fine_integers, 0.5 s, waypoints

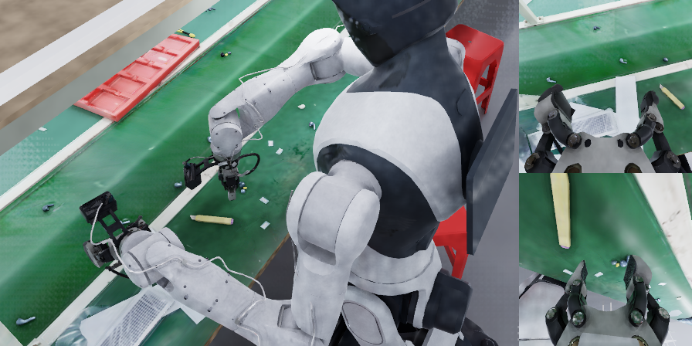R 401 4 50, 1 0 -100, 70 -71 1, 68. L 463 358 192, 80 -19 -57, -24 -97 -1, 120. Camera -159 694 1102, 37 -56 -74, -83 -55 0
40060,416,4967,29045,11869,88,6785,46257,35775,19231,26759,-3310,13986,12020

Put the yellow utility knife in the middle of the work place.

39676,9733,4343,30587,7115,49,5157,46257,35775,19231,26759,-3310,13986,12020
